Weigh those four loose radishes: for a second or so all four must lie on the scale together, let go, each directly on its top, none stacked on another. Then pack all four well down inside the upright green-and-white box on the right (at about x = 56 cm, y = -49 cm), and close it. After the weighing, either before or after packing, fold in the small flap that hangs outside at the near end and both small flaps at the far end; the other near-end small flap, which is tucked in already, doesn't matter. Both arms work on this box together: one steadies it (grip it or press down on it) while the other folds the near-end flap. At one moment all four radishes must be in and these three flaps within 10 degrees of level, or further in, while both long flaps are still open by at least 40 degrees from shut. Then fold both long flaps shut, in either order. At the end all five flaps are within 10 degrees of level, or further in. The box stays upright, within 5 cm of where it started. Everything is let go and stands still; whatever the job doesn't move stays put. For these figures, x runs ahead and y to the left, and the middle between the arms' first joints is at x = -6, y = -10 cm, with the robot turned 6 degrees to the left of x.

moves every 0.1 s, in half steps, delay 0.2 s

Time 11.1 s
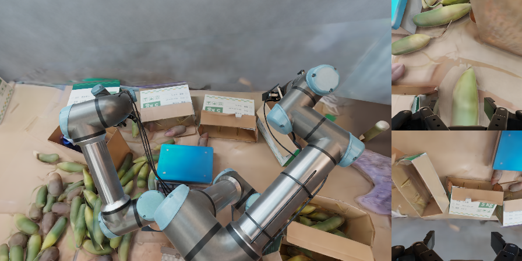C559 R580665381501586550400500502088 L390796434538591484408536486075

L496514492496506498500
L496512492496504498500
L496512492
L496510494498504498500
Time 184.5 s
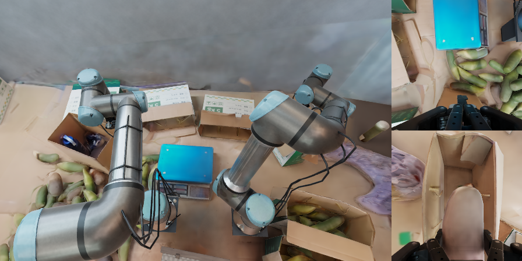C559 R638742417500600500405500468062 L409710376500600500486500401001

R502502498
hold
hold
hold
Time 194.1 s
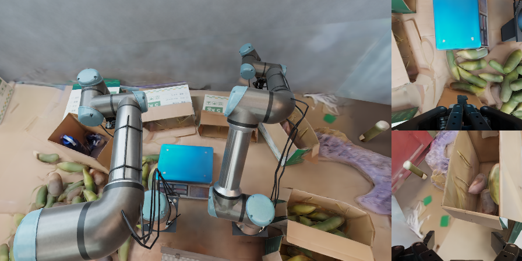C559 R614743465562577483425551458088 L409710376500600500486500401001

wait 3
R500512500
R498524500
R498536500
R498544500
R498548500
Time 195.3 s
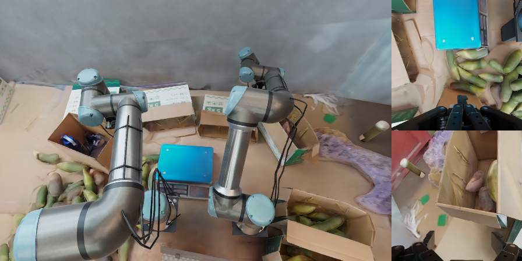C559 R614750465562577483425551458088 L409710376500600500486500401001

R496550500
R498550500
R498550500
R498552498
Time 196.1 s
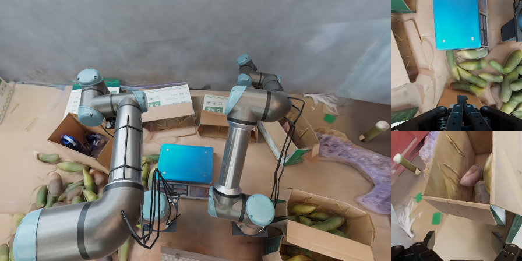C559 R614761465562577483425551458088 L409710376500600500486500401001

R500550494
R500550492
R501550490
R501550488
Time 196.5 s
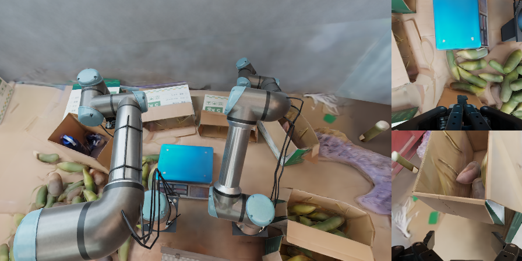C559 R614767465562577483425551459088 L409710376500600500486500401001

R503550486
R503538488
R507532482
R511526475
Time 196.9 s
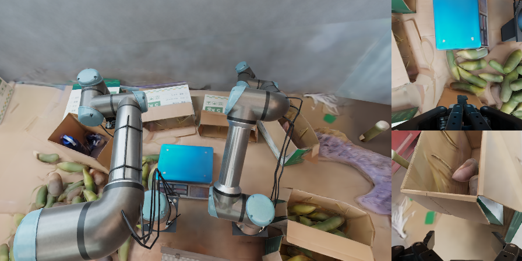C559 R614773464562577483425551459088 L409710376500600500486500401001

R511518475
R517512477
R523502481
R525490488
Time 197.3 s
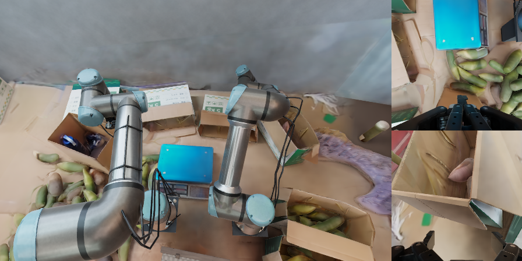C559 R615776461561577483425551458088 L409710376500600500486500401001

R524480493
R518476497
R510472499
R502474506
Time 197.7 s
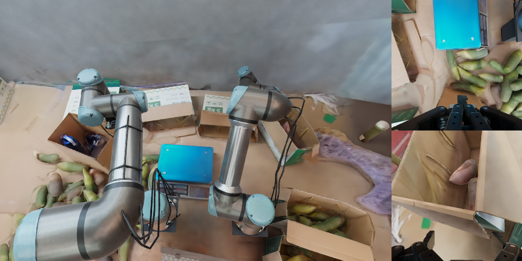C559 R618776460561577483425551458088 L409710376500600500486500401001

R499476510
R495478520
R494478526
R492476535502498500500
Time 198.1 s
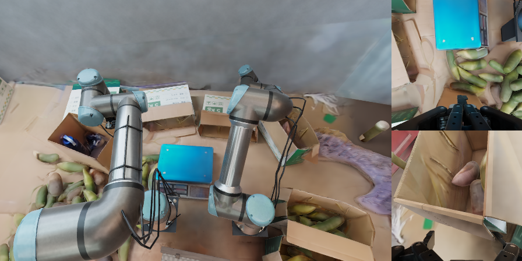C559 R618773460561577483425551458088 L409710376500600500486500401001

R492478539500494500500
R490480541500492500500
R489470545498488502500
R489460551498486502500
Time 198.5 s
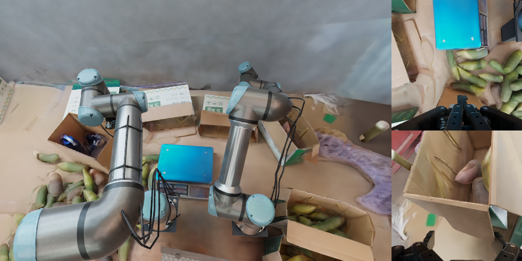C559 R617770464562577484425551458088 L409710376500600500486500401001

R489444549496486502500
R489432547496488500500
R490422537500490502500
R492414529504490504500
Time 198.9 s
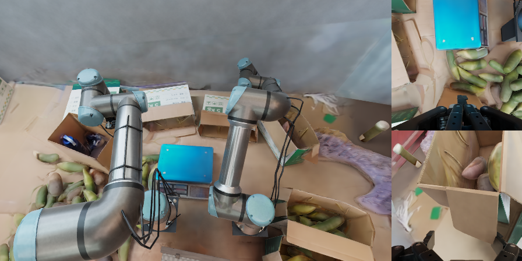C559 R616765470562578486427550453088 L409710376500600500486500401001

R499406510506492504500
R502402498508492504500
R511406475508498504500
R520412459508504504500
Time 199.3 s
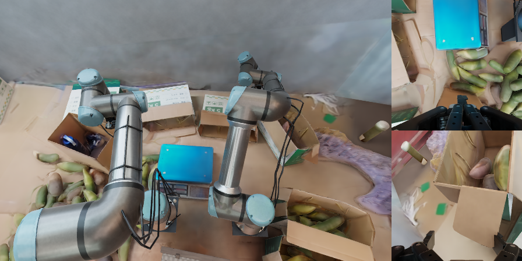C559 R615756473561578490428549451088 L409710376500600500486500401001

R521428453508508502500
R523444453508510502500
R521458455508510502500
R521466457506510502500
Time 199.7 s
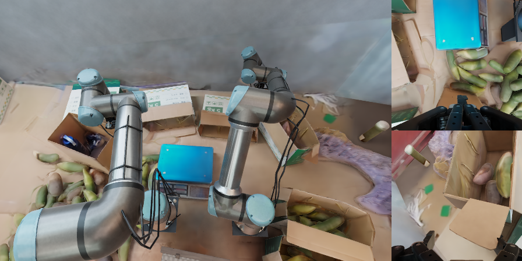C559 R617746468560579491427550453088 L409710376500600500486500401001

R518472463506508502500
R520480461504508504500
R520486461504508508500
R522492459505510510500
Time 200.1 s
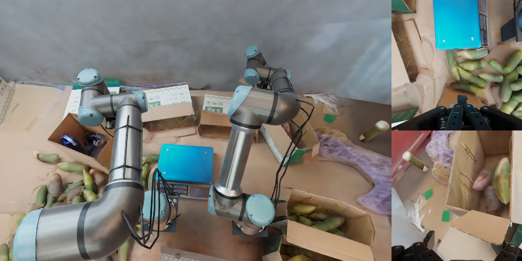C559 R619743463559580491425551457088 L409710376500600500486500401001

R521494457503510512500
R520496459503510512500
R520502461503508514500
R520508461501508516500
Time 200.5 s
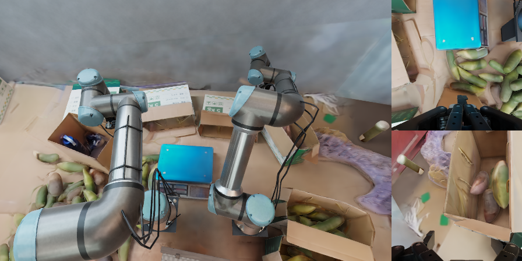C559 R622742458555583490421548461088 L409710376500600500486500401001

R520514461501506516500
R520516459501506516500
R520518459501506516500
R518522463499506516500
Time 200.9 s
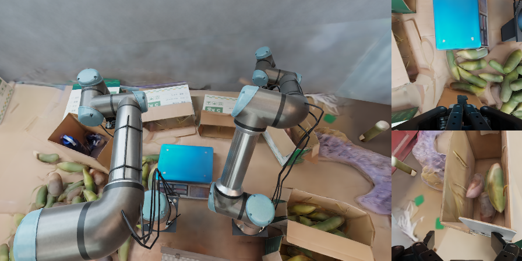C559 R624744454550586489417543464088 L409710376500600500486500401001

R516528467499506516500
R514532469499506518500
R514534471499506518500
R512534471499506516500
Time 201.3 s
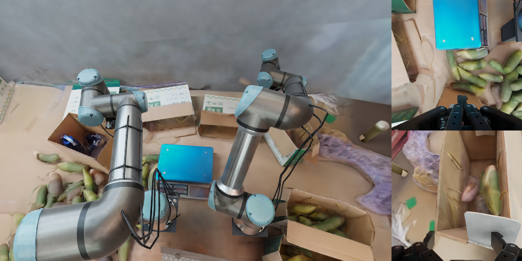C559 R626747450543589487414537466088 L409710376500600500486500401001

R513536477501506516500
R511538479503506516500
R509542483505506516500
R509544485507506516500
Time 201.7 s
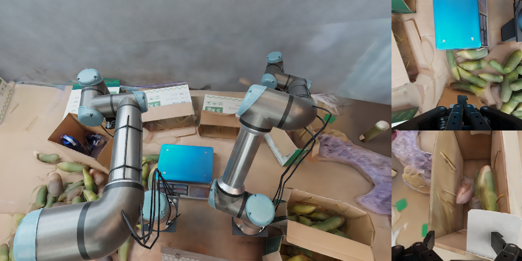C559 R628751447536592486410531468088 L409710376500600500486500401001

R505536490505504512500
R506488500502502504500
R505440512500500498500
R506418540497496482500
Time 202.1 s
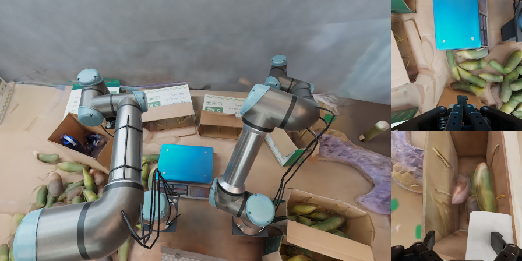C559 R629756445531594488408526470088 L409710376500600500486500401001

R510406568494492466500
R510420574492492464500
R508442568492492466500
R507458558492494470500
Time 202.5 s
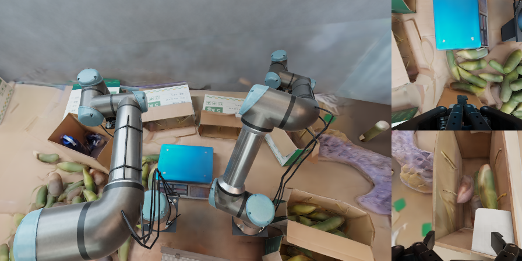C559 R630746450539591487411533468088 L409710376500600500486500401001

R505468550495494476500
R504474542495496478500
R504478538495496482500
R504482532497496484500
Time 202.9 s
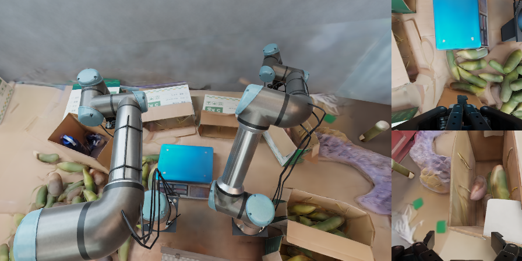C559 R631741457549586485416542465088 L409710376500600500486500401001

R504484528497498486500
R502486526497498488500
R501486524497498488500
R501488522497498490500
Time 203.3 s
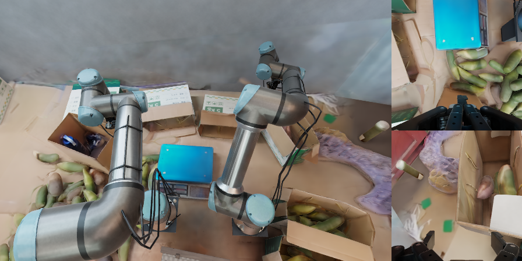C559 R631739461555582485420547463088 L409710376500600500486500401001

R501488520497498490500
R501490518498498492500
R501490516498498492500
R501492514498498492500
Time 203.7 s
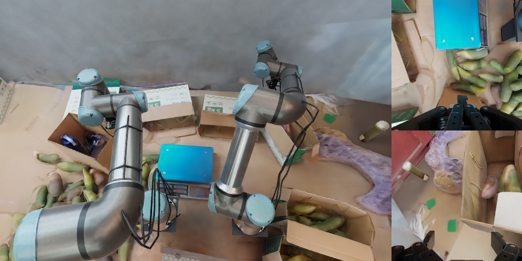C559 R632738463558580484422550462088 L409710376500600500486500401001

R501492512498498494500
R501492512498498494500
R501494510
R501494510500498494500
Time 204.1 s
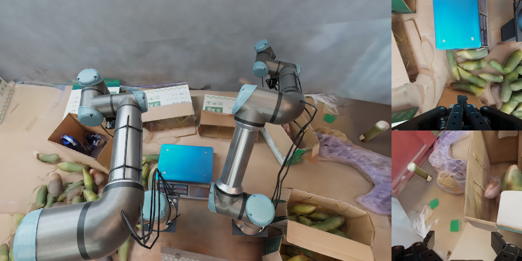C559 R632737465561578484424551461088 L409710376500600500486500401001

R501494510
R501494510
R501494510500500496500
R500494508
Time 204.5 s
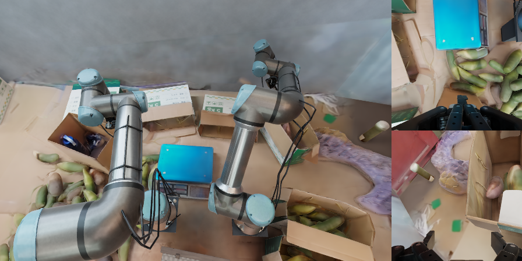C559 R632736466562577484425553460088 L409710376500600500486500401001

R500496508498500496500
R500496508
R500496508498498496500
R500496508
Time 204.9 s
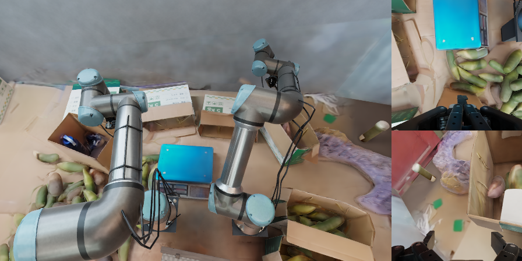C559 R632736467563576484426554460088 L409710376500600500486500401001

R500496508500498496500
R500496506
R500496506
R500496504
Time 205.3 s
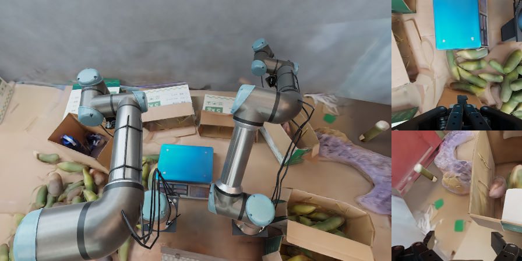C559 R632736468564575484427554459088 L409710376500600500486500401001

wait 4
R500512502
R500524502
R500536500
R500544500
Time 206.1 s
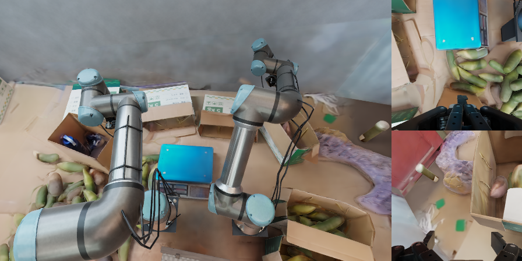C559 R632736468565574484427555459088 L409710376500600500486500401001

R500550498
R500552498
R500542498
R502542498498502500500
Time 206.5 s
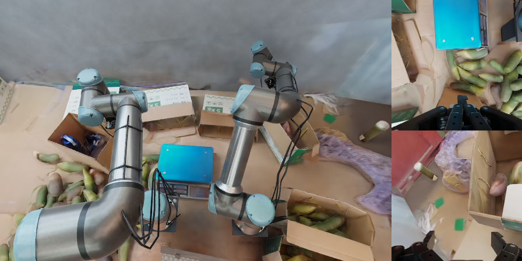C559 R632740469565574485427555459088 L409710376500600500486500401001

R502542498
R502546498
R502548500
R502552500
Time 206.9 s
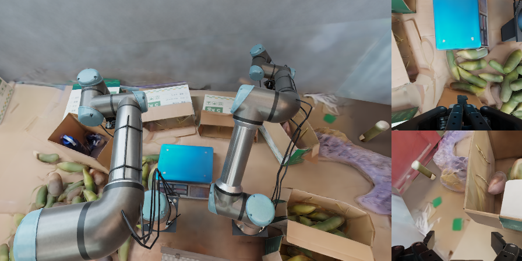C559 R633745469565574484427555459088 L409710376500600500486500401001

R500552498
R500542498
R500542498
R500544498
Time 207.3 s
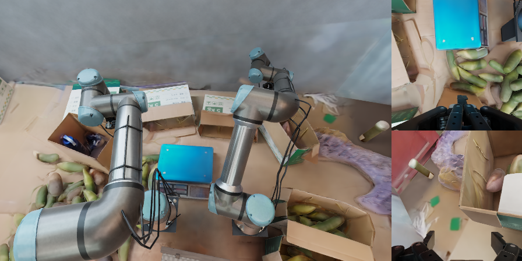C559 R633751469565574484427555459088 L409710376500600500486500401001

R500546498
R500550498
R500552496
R500552496
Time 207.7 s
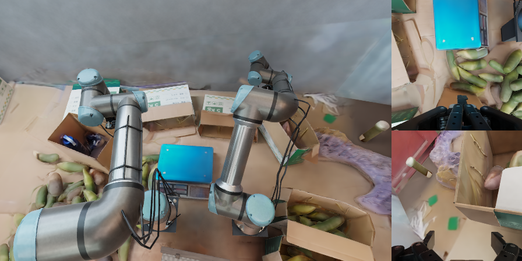C559 R633756469565574484427555459088 L409710376500600500486500401001

R500552496
R500550496
R502550494
R502550492
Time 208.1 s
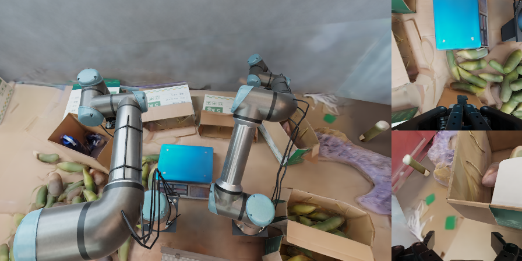C559 R633762469565574484427555459088 L409710376500600500486500401001

R501550488
R503552486
R503552486
R505552484
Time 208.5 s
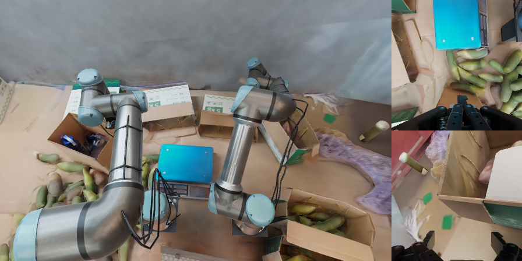C559 R633767468565574484427555459088 L409710376500600500486500401001

R503540488
R507532480
R512526473
R512520473
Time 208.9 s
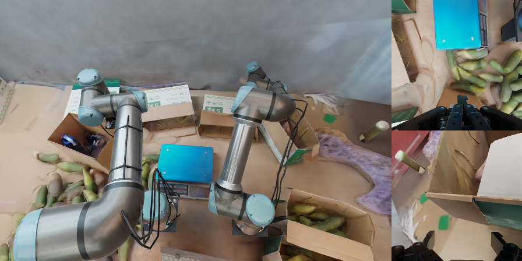C559 R633773467565574484427555459088 L409710376500600500486500401001

R519512475
R525504478
R525490486
R525482490
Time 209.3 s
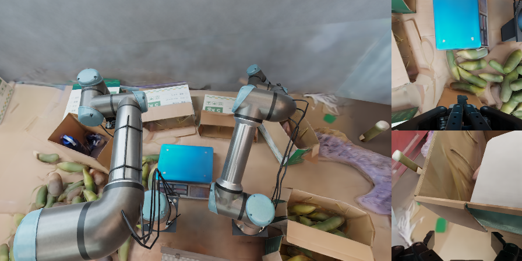C559 R634776464565574483427555459088 L409710376500600500486500401001

R518476495
R510472497
R502474502
R498478508
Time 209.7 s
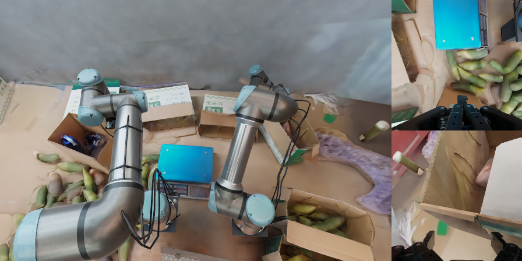C559 R637774463565574483427555459088 L409710376500600500486500401001

R497478518
R496478526
R489460553500492500500
R484446575498484500500
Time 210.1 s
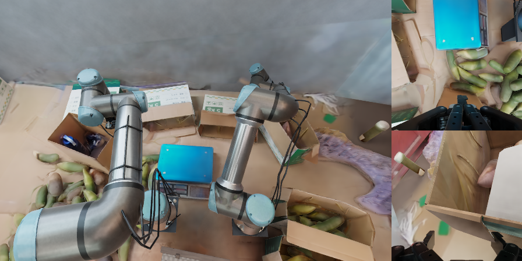C559 R637771465565574483427555459088 L409710376500600500486500401001

R484432575496482500500
R484422567496484500500
R489416549498486502500
R492412533502488504500
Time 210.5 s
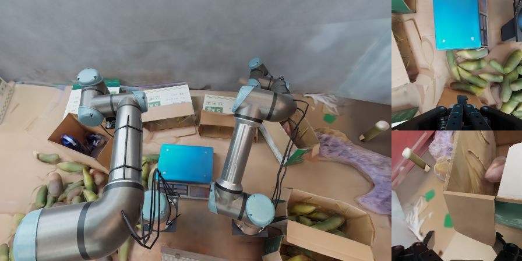C559 R635765473566574487430555455088 L409710376500600500486500401001

R499408512504492506500
R504402498506492506500
R511406475508498506500
R519412457508504504500
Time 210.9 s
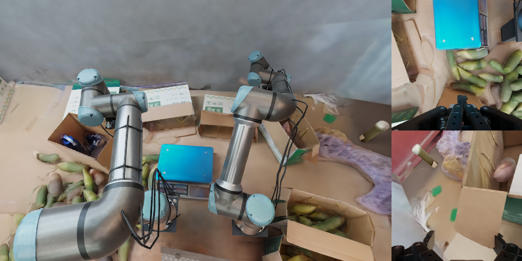C559 R634755477565575490431554452088 L409710376500600500486500401001

R521430451508508506500
R523446449506510508500
R523462451507510510500
R521472453505510512500
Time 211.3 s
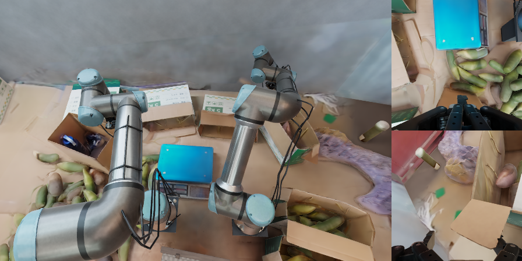C559 R636745472564577492429554454088 L409710376500600500486500401001

R520478461505508510500
R520484461505508512500
R520490459503510512500
R519494457503510514500
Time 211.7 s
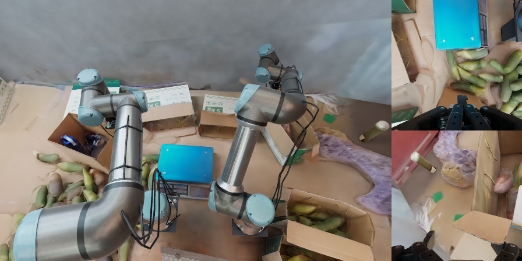C559 R639742467560579491426552458088 L409710376500600500486500401001

R521496455503510514500
R519498457503510514500
R519504457503508514500
R520510459501508516500
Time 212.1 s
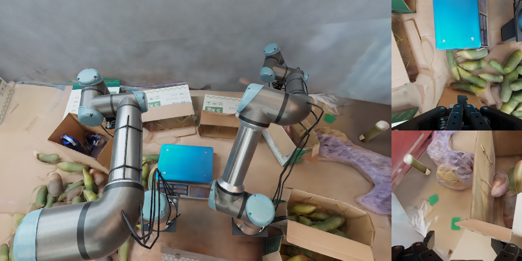C559 R641742462555583490421548461088 L409710376500600500486500401001

R520514459501506516500
R520518459501506518500
R519520457499506518500
R518524461499506518500
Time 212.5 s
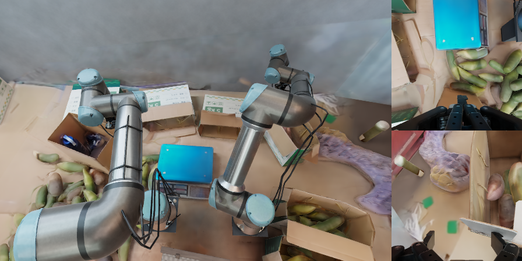C559 R644743458550586489417543464088 L409710376500600500486500401001

R516528463499508518500
R514532467499508518500
R514534467499508518500
R512534469499506516500
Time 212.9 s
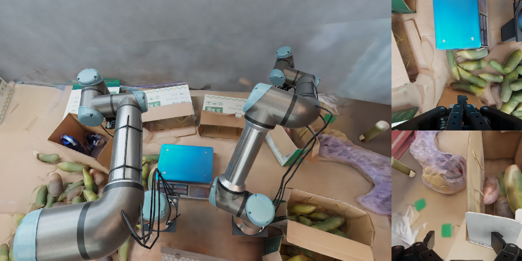C559 R646746453543589487413537466088 L409710376500600500486500401001

R510538473501506516500
R509542477503506516500
R509546481505506516500
R509548483507506516500
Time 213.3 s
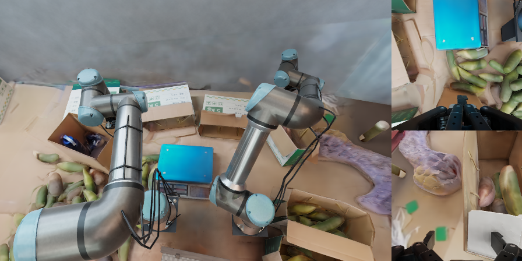C559 R647750450537592486410531468088 L409710376500600500486500401001

R507540488505504512500
R503486490505504510460
R502432494502502506460
R512400467500502504460
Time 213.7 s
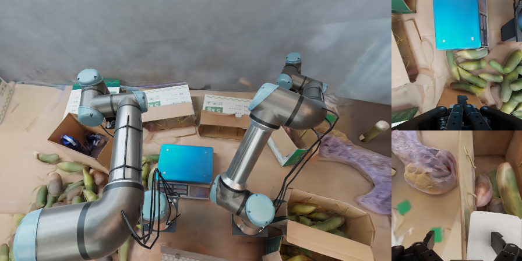C559 R648755449531594488408527471088 L409710376500600500486500401001

R525374442
R535376412500500500460
R543382389500500500460
R547390375500500500460
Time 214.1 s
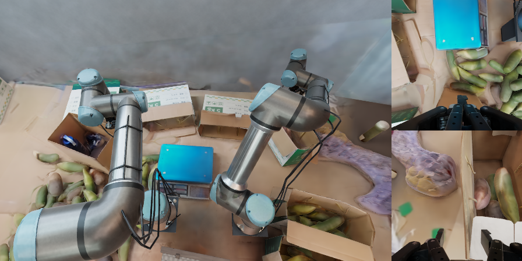C559 R650743445530595488408526471048 L409710376500600500486500401001

R550394367500500500460
R538420398500500500463
R524446428500500502476
R511470457500500502490
